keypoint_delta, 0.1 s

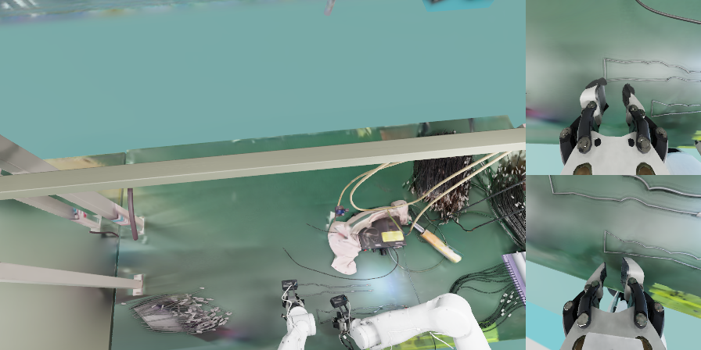R 334 1514 -94, -30 93 19, 93 25 26, 25. L 135 1514 -2, -6 90 43, 99 1 11, 26. Camera 1628, 0 93 38, 100 0 0

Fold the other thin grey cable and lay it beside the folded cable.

R514484500497499501505500506 L516507489504500501495500499
